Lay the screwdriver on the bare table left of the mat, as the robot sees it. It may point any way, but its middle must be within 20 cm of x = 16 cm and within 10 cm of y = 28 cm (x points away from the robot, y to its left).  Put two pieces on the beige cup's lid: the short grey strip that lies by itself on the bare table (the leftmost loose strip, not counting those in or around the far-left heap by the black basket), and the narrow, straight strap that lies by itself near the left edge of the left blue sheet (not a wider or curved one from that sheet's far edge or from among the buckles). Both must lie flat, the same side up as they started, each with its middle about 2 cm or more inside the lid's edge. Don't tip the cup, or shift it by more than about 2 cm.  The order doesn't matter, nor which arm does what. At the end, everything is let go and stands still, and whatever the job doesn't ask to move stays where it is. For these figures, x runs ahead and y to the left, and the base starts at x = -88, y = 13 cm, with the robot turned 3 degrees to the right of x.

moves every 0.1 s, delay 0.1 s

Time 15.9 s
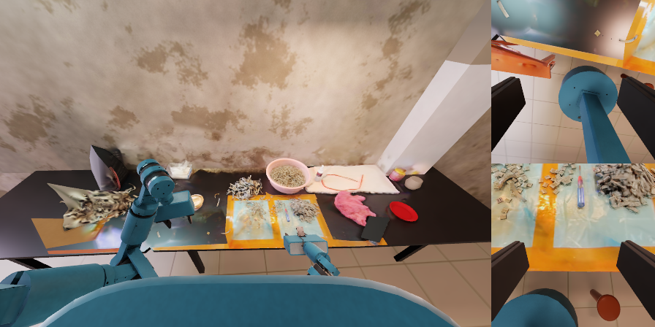C541 R558689343497576565600499504072e602657237 L438654337500600505597499525072e416638296 E500541

B520497500
B520497500
B519497500
B519497500
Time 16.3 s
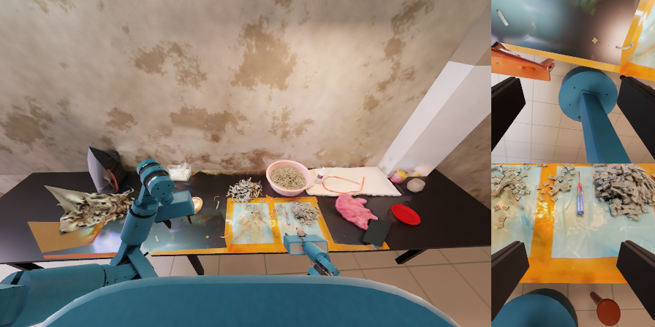C542 R558690340498576565600499503072e601658233 L438655336500600505597499523072e416640295 E500541

B519497500
B519497500
B520498500
B520498500
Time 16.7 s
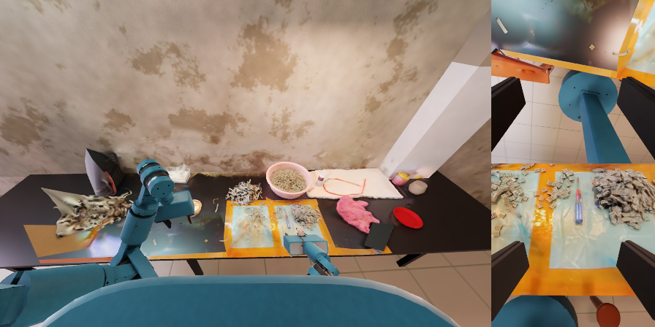C541 R555689341498576565600499504072e599657235 L435655337500600505597499524072e413639296 E500541

B520498500
B519497500
B519497500
B519497500
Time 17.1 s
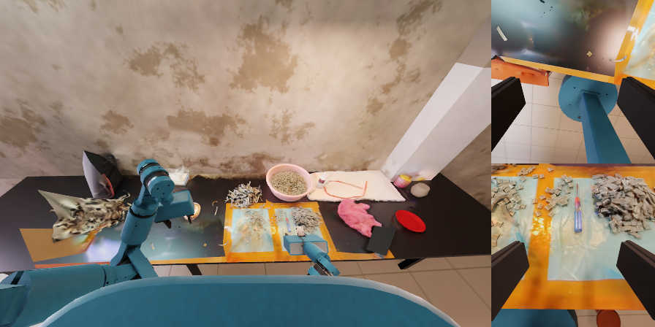C541 R554689341499576565600499503072e597657234 L434654337500600505597499523072e411638296 E500541

B519497500
B520497500
B520497500
B520497500
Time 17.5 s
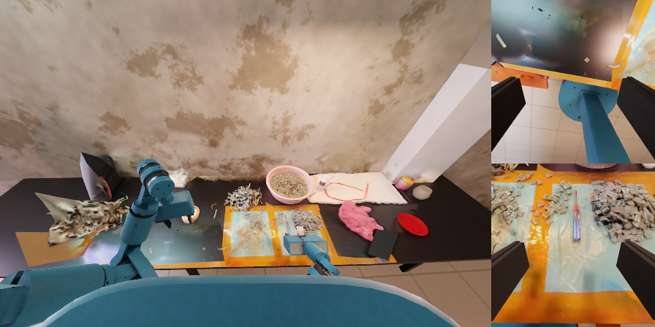C541 R559691338499576565600499502072e601659230 L439657335500600505597499522072e416641294 E500541

B519498500
B519498500
B519498500
B514498500
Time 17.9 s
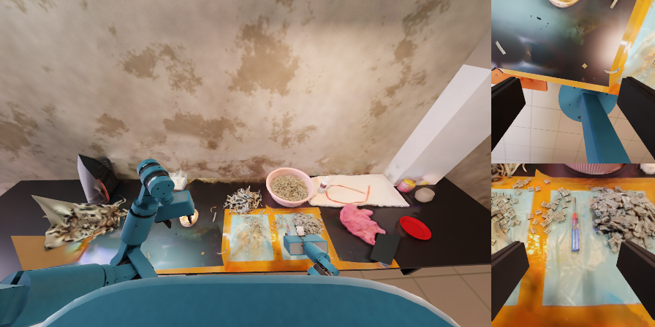C541 R556690346498576565600499503072e598658239 L435656342500600505597499523072e413640301 E500541

B509498500
B505498500
hold
hold
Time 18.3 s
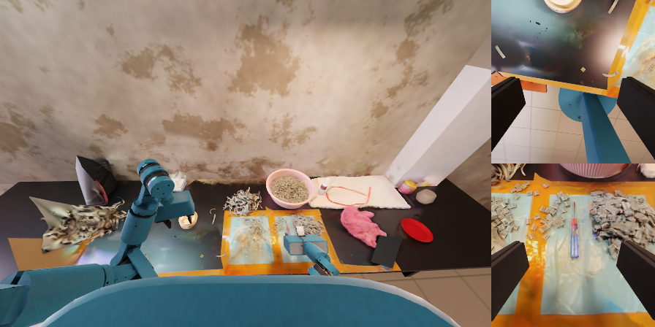C541 R555687342498576565600499503072e598655235 L435653338500600505597499523072e412637296 E500541

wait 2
R500502500499500500493 L496504499500499500493
R500503501499500500493 L492509498500498500493
R500503501 L490510498500498500500
R500503501 L490510497499498500500e482505496
